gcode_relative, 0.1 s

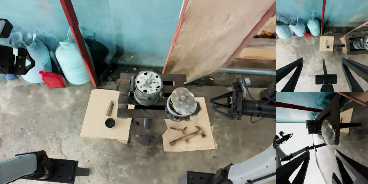R 273 -290 108, 19 89 -42, -5 -42 -91, 66. L 273 351 310, 48 -1 -88, -2 -100 0, 98. Camera 7 -26 760, 41 4 -91, 9 -100 0

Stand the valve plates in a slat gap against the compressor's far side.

T1 G91 G1 X0.2 Y3.4 Z-11.0 A3.2 B-0.6 C-1.7 S65.2
